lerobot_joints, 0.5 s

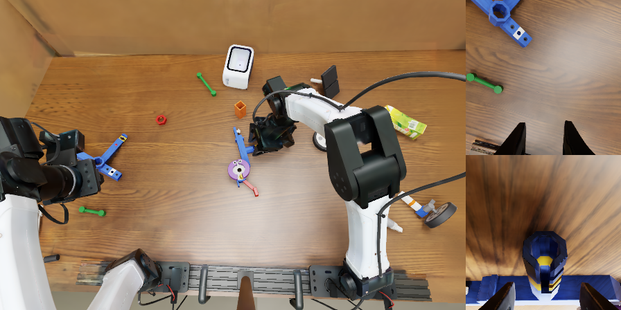R joints 22 129 90 -50 -31 98, 367 -16 28, -14 48 -86, -96 -26 1, 46. L joints 29 62 65 -75 4 12, 195 343 227, 31 8 -95, 27 -96 0, 24. Camera 42 6 748, 38 5 -92, 2 -100 -5
{"right_j1.pos": 21.6, "right_j2.pos": 129.2, "right_j3.pos": 90.5, "right_j4.pos": -49.8, "right_j5.pos": -30.8, "right_j6.pos": 97.7, "right_grip.pos": 46, "left_j1.pos": 28.8, "left_j2.pos": 62.2, "left_j3.pos": 65.5, "left_j4.pos": -75.0, "left_j5.pos": 4.0, "left_j6.pos": 11.9, "left_grip.pos": 24}

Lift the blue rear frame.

{"right_j1.pos": 22.4, "right_j2.pos": 130.2, "right_j3.pos": 89.6, "right_j4.pos": -47.1, "right_j5.pos": -30.6, "right_j6.pos": 98.7, "right_grip.pos": 46, "left_j1.pos": 28.8, "left_j2.pos": 62.2, "left_j3.pos": 65.5, "left_j4.pos": -75.0, "left_j5.pos": 4.0, "left_j6.pos": 11.9, "left_grip.pos": 23}
